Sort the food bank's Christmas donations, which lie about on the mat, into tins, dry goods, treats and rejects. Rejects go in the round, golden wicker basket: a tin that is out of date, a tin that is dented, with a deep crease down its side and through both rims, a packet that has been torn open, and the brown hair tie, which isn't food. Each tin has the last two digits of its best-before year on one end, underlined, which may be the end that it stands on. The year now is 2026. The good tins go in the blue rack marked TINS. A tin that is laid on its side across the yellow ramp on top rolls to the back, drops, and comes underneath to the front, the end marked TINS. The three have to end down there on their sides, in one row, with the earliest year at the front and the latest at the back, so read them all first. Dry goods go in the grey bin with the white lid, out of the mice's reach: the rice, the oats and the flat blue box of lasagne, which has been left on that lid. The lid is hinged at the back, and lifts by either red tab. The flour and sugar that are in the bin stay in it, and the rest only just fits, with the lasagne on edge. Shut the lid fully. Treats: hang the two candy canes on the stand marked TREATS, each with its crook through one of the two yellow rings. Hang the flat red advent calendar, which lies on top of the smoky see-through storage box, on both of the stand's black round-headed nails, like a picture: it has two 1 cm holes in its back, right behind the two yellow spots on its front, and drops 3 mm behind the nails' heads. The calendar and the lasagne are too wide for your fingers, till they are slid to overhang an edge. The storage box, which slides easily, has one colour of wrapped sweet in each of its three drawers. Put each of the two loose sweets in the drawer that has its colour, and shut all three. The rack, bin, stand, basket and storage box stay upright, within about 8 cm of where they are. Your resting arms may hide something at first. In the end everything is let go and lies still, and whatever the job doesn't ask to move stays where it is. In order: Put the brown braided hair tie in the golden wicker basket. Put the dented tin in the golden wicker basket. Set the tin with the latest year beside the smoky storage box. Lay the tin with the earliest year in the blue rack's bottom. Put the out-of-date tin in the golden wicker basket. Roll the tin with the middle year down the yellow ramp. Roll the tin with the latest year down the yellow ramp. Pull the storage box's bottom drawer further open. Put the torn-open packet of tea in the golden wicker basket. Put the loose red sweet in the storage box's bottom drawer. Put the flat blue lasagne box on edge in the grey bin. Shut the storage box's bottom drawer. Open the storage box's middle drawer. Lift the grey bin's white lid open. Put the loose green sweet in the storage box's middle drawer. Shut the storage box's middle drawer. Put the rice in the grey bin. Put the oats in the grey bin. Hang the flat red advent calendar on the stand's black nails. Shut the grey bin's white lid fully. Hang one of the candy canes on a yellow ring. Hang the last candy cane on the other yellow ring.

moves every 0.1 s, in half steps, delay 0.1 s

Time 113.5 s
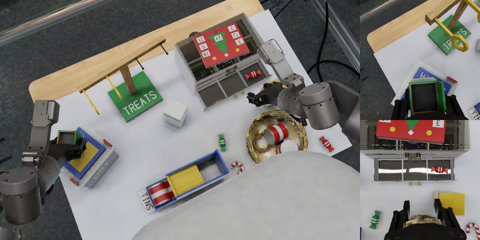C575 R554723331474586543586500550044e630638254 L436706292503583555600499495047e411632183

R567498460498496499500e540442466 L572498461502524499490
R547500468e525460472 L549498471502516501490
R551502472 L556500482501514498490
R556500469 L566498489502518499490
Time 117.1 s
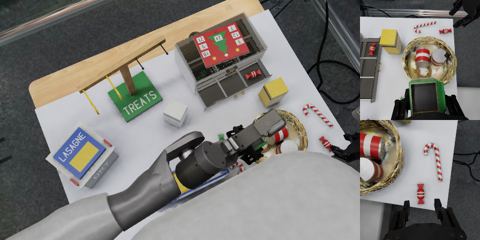C575 R609735299470587539580500561044e637614224 L546710294555576534553499415047e442654233

Re491508487 L564526496500514500490
L544522499500510500490
L527526500
L518528501
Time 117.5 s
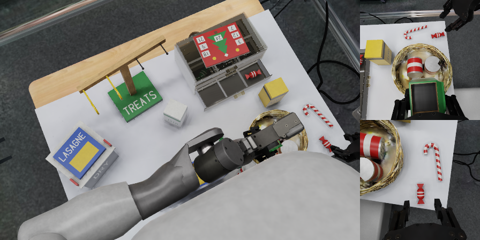C575 R609735299470587539580500561044e636615222 L556715294557576530546500411047e448653239

L516528496500502500490
L516524496
L511520497
L509516497
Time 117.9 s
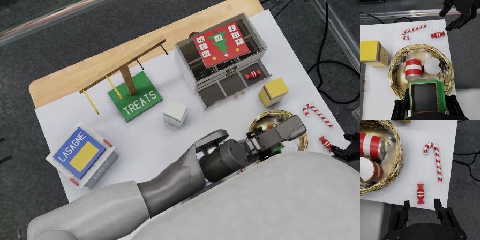C575 R609735299470587539580500561044e636615222 L559720295558576529545500411047e451654240

Re493506489 L509514497498502499490
Re493508489 L509514497
L509512499
L507510498
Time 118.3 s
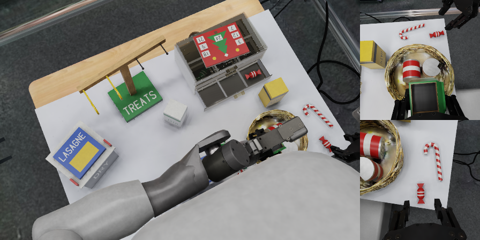C575 R609735299470587539580500561044e635616221 L560723294558576529545500410047e453654240

L505506497
L503502497
hold
L503500497
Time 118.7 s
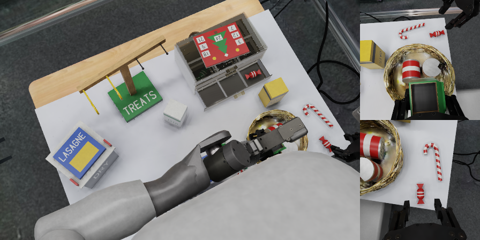C575 R609735299470587539580500561044e635616221 L561724294558576528545500410047e454654240

hold
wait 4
R498506499500500500494 L502504501
R498510501500500500494 L500510500
R498512501 L498512499
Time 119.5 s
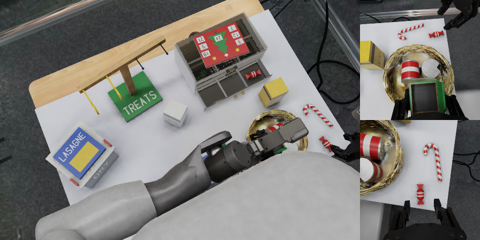C575 R609736300470587539580500561041e635617221 L561724294558576529544500410047e454655240

R498512501 L499514498
R498514501 L499516498
R499512502 L499514498
R499512504 L499514498
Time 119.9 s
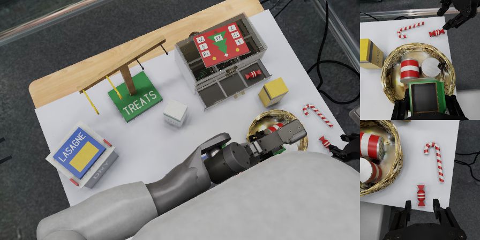C575 R608738300470587539580501561039e635619222 L561727294558576529545500410047e455655240

R497514503 L501514498
R498512501 L501514498
R499512502 L498514499
R499514504 L499514498
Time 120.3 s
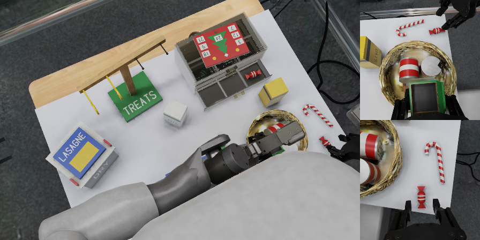C575 R608740300470587539580501560039e634621223 L561729294558576529545500410047e455655239

R497512503 L499514498
R497510503 L501514498
R499512502 L499514498e507510490
R499512502 L499512498e506510487
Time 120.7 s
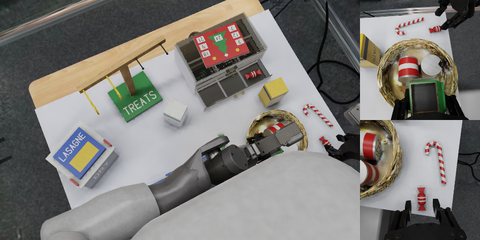C575 R607742301470587539580501560039e634623224 L561731294558576529544500410047e456656239

R499512504 L498512499
R497514503 L495516503
R498512501 L499512502
R498512501 L501510498
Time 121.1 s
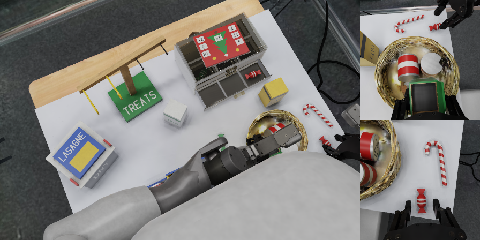C575 R607745301470587539580501561039e633625225 L561734294558576529545500410047e457657237

R499514502501502498500 L501510498
R499512502 L498510499
R498512501 L498512499
R498514501 L501512498
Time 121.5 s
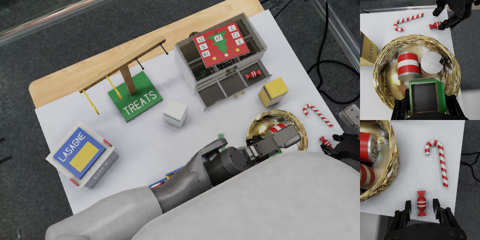C575 R607747302470587540580500560039e633627225 L561736294558576529545500410047e458657237

R498512501 L501510498
R498514501 L501506498
R499514502
R499512502
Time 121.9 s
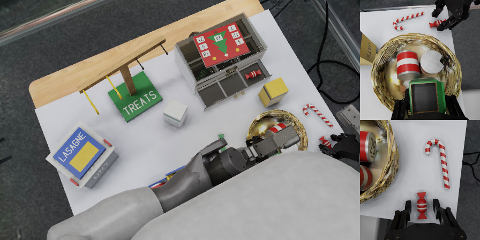C575 R606749303471587540580500560039e632628226 L561737293558576529545500410047e458658237

R500506500 Le503506490
Le503506490
hold
L495500503
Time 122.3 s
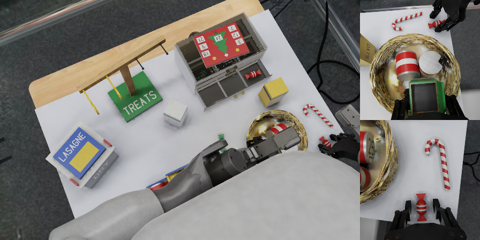C575 R606750303471587540580500560039e632629227 L562737293558576528544500410047e459658236

L495500503
hold
hold
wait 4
R500500500500500500462 L500500500502502501514
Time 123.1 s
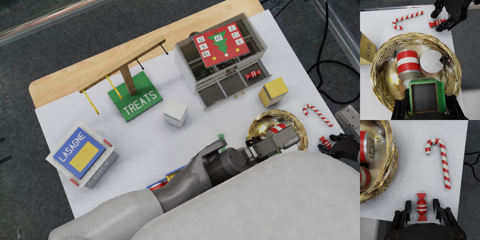C575 R606750303471587540580500560039e632629227 L561737293558576528544499410047e459658236

R500500500500500500462 L500500500502502501511
R500500500500500500474 L500500500500502500509
R500500500500500500486
R500500500500500500486
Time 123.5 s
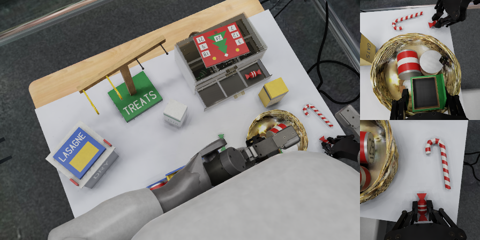C575 R606750303471587540580500560016e632629227 L561737293558576528544500410057e458658236

R500500500500500500486
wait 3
L498470499
L494440498
L495440503
L488440505502496499500
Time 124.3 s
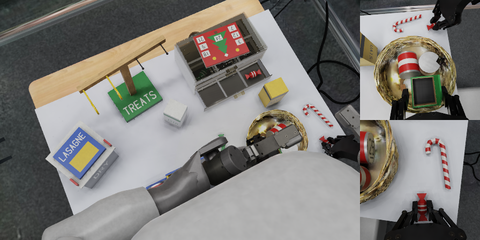C575 R606750303471587540580500560016e632629227 L560731293558577527543499410057e456657236

L480434502
L482438503502496499500
L463456505502488499500
L441468503500482500500
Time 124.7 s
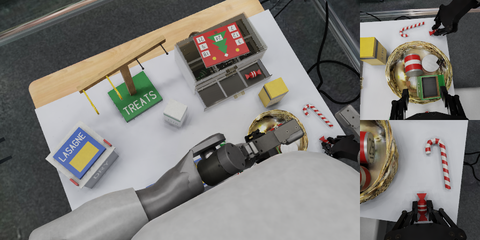C575 R606750303471587540580500560016e632629227 L556720293557576530546500411057e450657235

L431472500500480500500
L456478499501486498500
R495472503 L454480499500486500500
R491444503 L441478501500482500500
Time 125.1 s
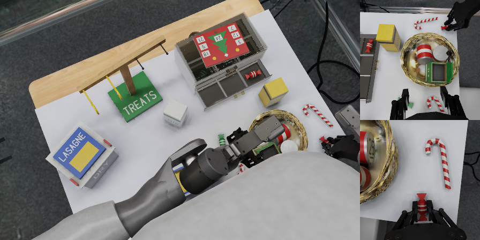C575 R606750303471587540580500560016e632629226 L545715293553576536556500417057e443657228

R489428507 L430474502500480500500
R494450505 L452482500499486498500
R493450504 L452482500501484498500
R488440505 L437482500500480500500
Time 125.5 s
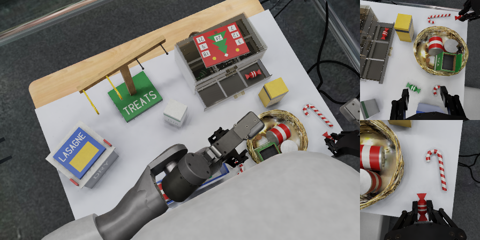C575 R604739303471587540580500560016e634622223 L534711294549576542565500424057e437657220

R485428508 L428480497500480500500
R490450505 L450484499500486500500
R478458512500502500490 L449488497500484500500
R464456516e491502483 L439488496500480500500
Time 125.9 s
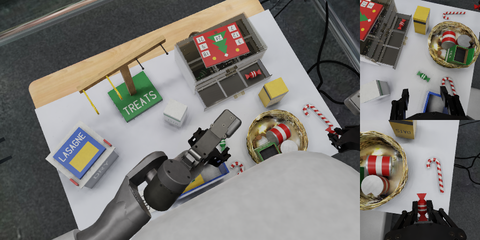C575 R602728304471587540580500559016e635616221 L522708294543577548574500433057e432657212

R449448522e489506482 L424490496498478499500
R465464519 L449490497498486499500e474486475
R457478524503502503490 L447494496499484502500e474482475
R444488527502506501490 L436494497501480502500
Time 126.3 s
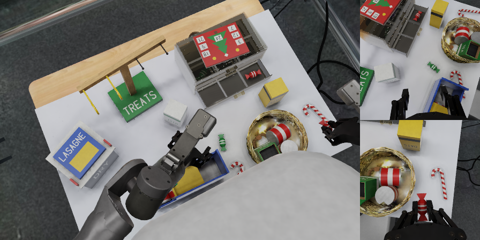C575 R595721307472587540581500559016e634616219 L510707293537577552582499443057e428655204

R426488530 L423496493500478500500
R445490523501502504490 L447498494500484500500
R447494522 L445500494499484502500
R440498524500504500490 L438500491498482499500
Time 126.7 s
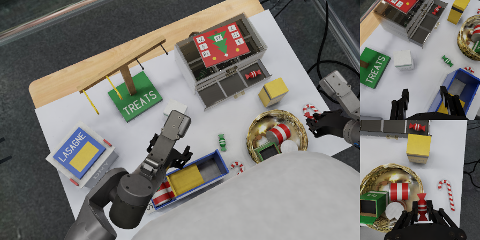C575 R585720312473587541583500556016e632623221 L497706292529577556589500454057e424652198

R426496532501504502490 L423502493498478501500
R442494524 L447500494499484502500
R445494523501502502490 L448500492500484500500
R440498524499504502490 L436500491500480500500
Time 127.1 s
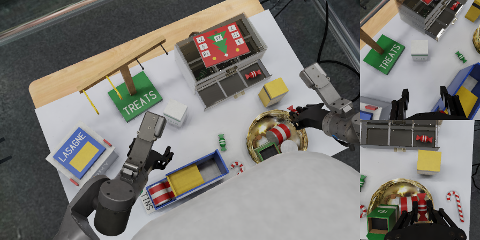C575 R575720316474587542584499554016e629632224 L486707291522578558594500465057e422649191

R424494531501504504490 L421502493499478502500
R447494523 L447500494498486499500
R445494523501502502490 L445502494498484501500
R440498526500504500490 L435502493499478502500
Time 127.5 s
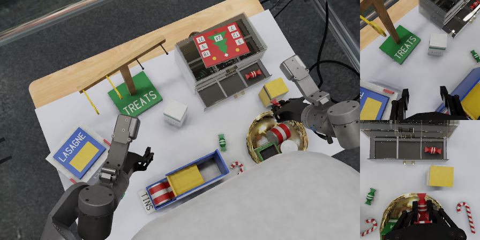C575 R564720321475587542586500552016e623641228 L473707289515579560597499477057e419645185

R426498532 L423502491499476502500
R449496524501502502490 L448500492499484502500
R449498522501504502490 L451500496499482502500
R442504526 L447500496498476499500
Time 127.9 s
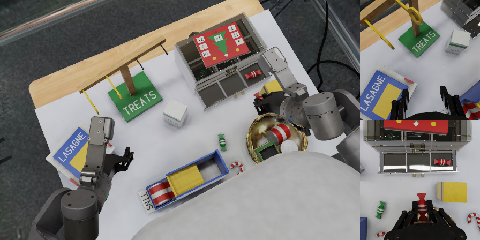C575 R553720325476587543587500549016e615650232 L461707288506579561600500491057e418642181

R426502532501504502490e447544538 L436500497498474501500
R454498521 L459502498499484502500
R453508517 L467502498500484500500
R447522523 L465502500498478499500
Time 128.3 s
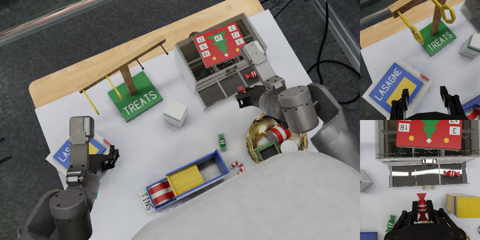C575 R542721330476586544588500547016e607657237 L452707288497580560600500505057e418642179

R432524530500502500490 L458500502498472501500
R458512521 L476500503500484500500
R461522517e483510537 L484500504500484500500
R460540521e482510545 L480502504500476500500
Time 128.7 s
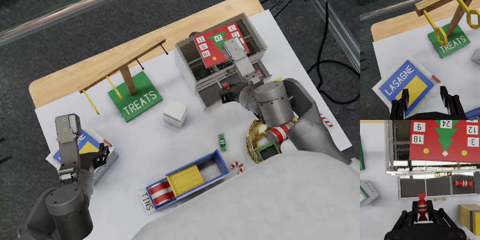C575 R533726334477587545589500546016e598662243 L446707288488580559598500520057e420644179

R453544525 L481500507501474498500
R466550521 L477500508498470499500
R481552515 L477500508498468499500
R492546506 L485498508501476498500
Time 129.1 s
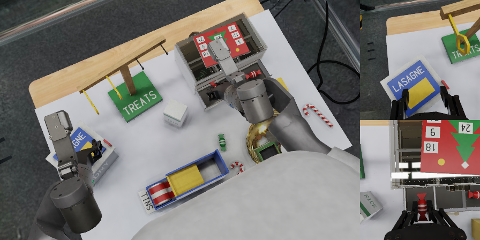C575 R526735338477586545589500546016e594664249 L442708289477581555592500539057e425650182

R495520503 L478498510500472500500e543538515
R496504501 L472498510498462499500e558548524
L476500509499462498500
L479500508499470498500
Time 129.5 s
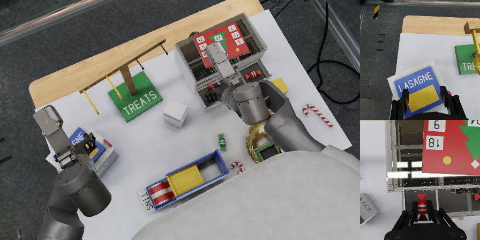C575 R525739339477587545589499546016e593664251 L437707291466581548581500558057e434657186

L481498509500476500500
Re507498511 L488498507500486500500e536520511
Re509496511 L490498505500486500500e565530507
R503500503 L487502500499480498500
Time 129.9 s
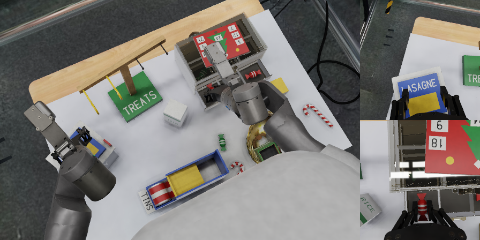C575 R524739338477587544589500546016e593664252 L434707293459581542572500569057e442662190

L488506498499478498500
L490508497499478496500
L492506498499488498500e574514516
L499504498e544506507
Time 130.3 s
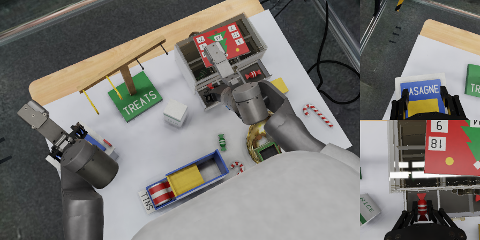C575 R524739339477587544589500546016e594664252 L431706294455581537563500578057e459668193

L500506494
L497502495
L499502496
L499502496
L499502496
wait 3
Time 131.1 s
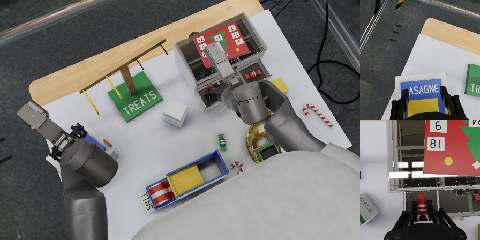C575 R525739339477587544589500546016e594663253 L431707294455582536562499579057e464669194

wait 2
R500506500 L479520513
R500512500 L461540524
R500516500 L453546525498498501500e492500527
R500518500 L463548520e501502523
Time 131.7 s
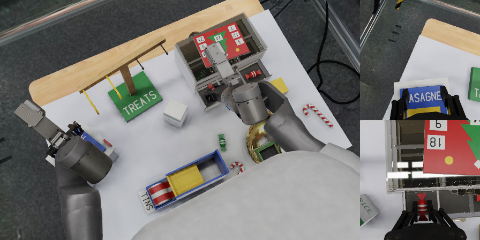C575 R525741339477587545589500546016e594664253 L427712296455582536562500579057e462669195

R500520500 L478554516
R501522498 L490550505
R501524498 L498542499
R499524498 L515524492
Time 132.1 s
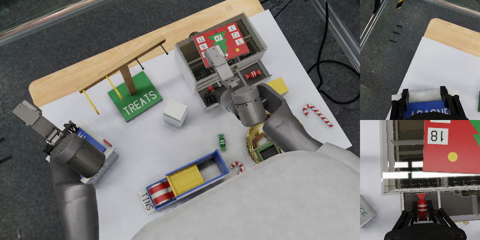C575 R525745339477587545589500546016e593664254 L423721299454582535561500579057e461669197

R498524499 L522510482
R496514499 L527502481
R496504499 L529502482
R496498499 L520502489e522502490
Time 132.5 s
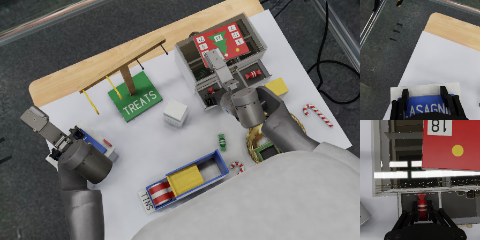C575 R525748339477587545589499546016e593664254 L426723296454582535561500579057e463669195

R496498499 L517502491e522502490
R496500499 L517500491
L518502489
R496500499 L512502493
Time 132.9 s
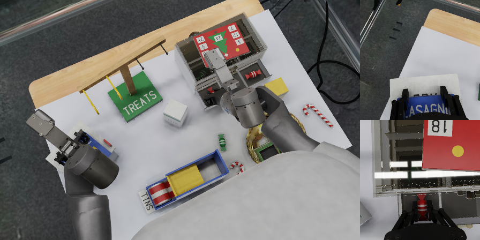C575 R525748339477587545589499546016e593664254 L429723293454582535561500579057e466669192

R497500497 L514502494
R497500497 L514500494
L517502493
L515502492
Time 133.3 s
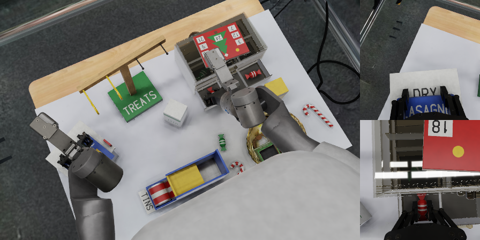C575 R525748339477587545589499546016e593664254 L431723292454582535561500579057e467669191

L512502493
L507500498
L504500501
L504500501
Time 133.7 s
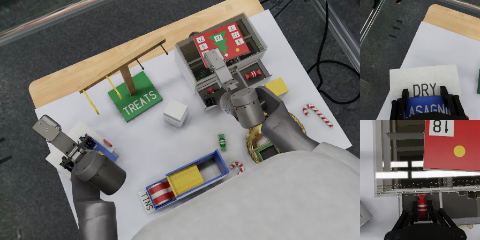C575 R525748339477587545589500546016e593664254 L432724291454582535561500579057e468669189

hold
L504500501
L504500501
L504500501
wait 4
R500498500499502502514 L506500495
R500498500499502502511 L511500491
R501500502500500500509 L509500492
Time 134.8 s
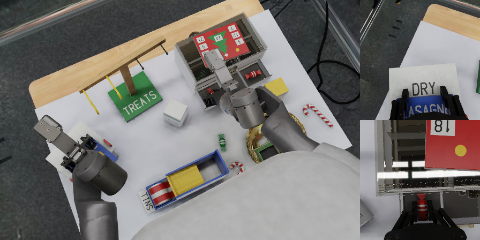C575 R525748339477587545589500546021e593664254 L433724291455582535561500579057e468669189

L505502497
R505468497 L500454500502498499500
R508438494 L498408499507498498500
R532436491 L499414496519496491500
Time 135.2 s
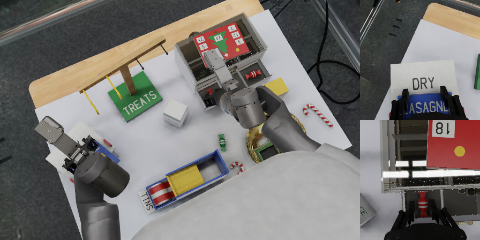C575 R524744338477587544589500547026e594663253 L435718290455582535561499579057e470668187

R556454488 L503448484527494487500e523488444
R554478487 L502478480519494491500e517488451
R554494487 L504484480517494491500
R565504486 L507482483522496488500
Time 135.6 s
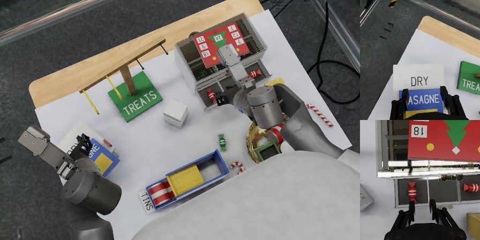C575 R532736335476586545589500546026e602661248 L436708288460579546558482580057e473667180

R579508489 L503482478522494490500
R564530490 L508484473525494487500
R552552493 L517482472530494484500
R535568496 L519490464530492484500
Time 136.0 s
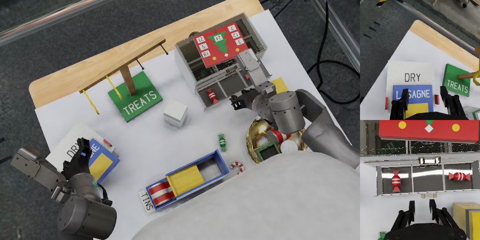C575 R544739334476586545589501546026e609657246 L439704285465572560552462576057e475662168

R519570500 L523496465531492482500
R504542507 L524502461531492482500e516442426
R499514510 L524504461530492484500
R489500530 L529506461528494483500
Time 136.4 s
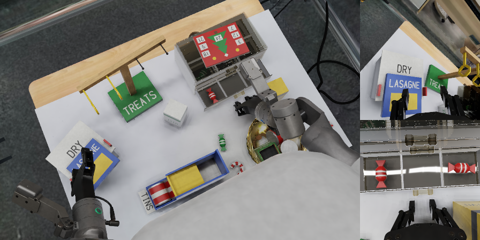C575 R547750333477587544589500546026e608657248 L444701280470560575541438566057e479652153

R481500542 L531510461529494482500
R476498551 L528512463529492482500
R476498551 L526512462528492483500
R479498548 L523518465530492484500
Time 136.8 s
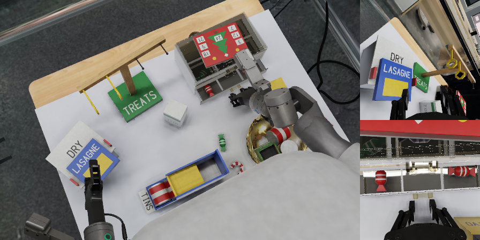C575 R543750341477587544589500546026e604659253 L450701274473544586529419551057e484642144

R480498546 L522528469531492482500
R484498539 L516546476529494482500
R487498529 L510554480528494483500
R495500515 L504566489530492484500
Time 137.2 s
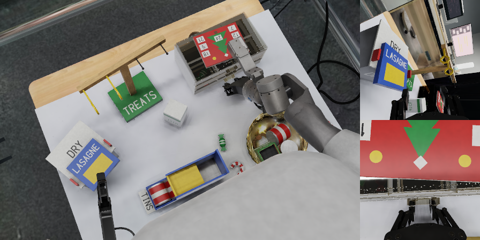C575 R539750348477587544589500546026e600661259 L455706269474526593515406531057e487641144

R497498510 L499576496531492482500e483560549
R500498506 L498554499517496491500e475542534
R508486494501502502500 L499550502514498494500
R515476484505502504500 L499550502522496490500
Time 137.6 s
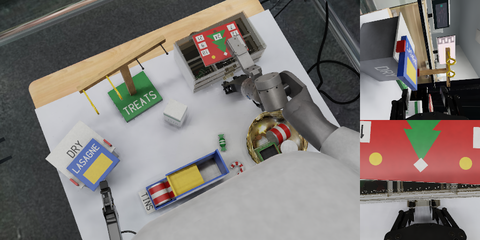C575 R539750349476586544589500546026e600661260 L455717268471512595505401514057e485649151

R521476479506502502500 L499558502520496489500
R517488486 L498532506510498495500
R509480499509500505500 L498512506e481510509
R505472506517500507500 Le478502497
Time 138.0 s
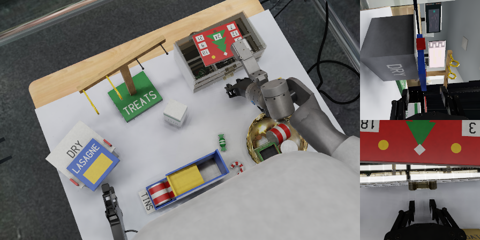C575 R540745346475584548589501546026e604660255 L455724268469503595499400503057e484656159

R508476500517500507500
R507488498509502505500
R508490500508502502500
R505484506510500503500
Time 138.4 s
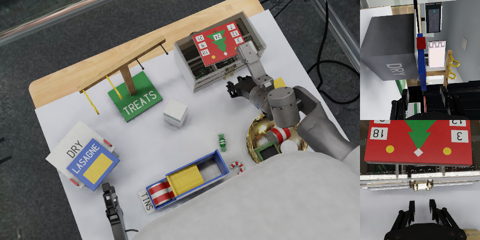C575 R541741346471578555589501546026e607658251 L455724268469503595499400503057e482656159

R505484504509500505500
R506486502509500505500 Le484500497
R506486502510500503500 Le482500497
R506488502508500502500
